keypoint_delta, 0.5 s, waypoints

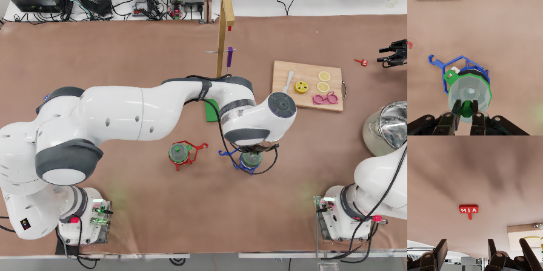R 843 965 779, -72 62 31, -40 0 -92, 56. L 177 844 257, 0 100 0, 100 0 7, 16. Camera 1045, -1 93 36, 100 1 0

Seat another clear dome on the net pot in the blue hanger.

R500500500498500496502500504 L498524502485501497517501499
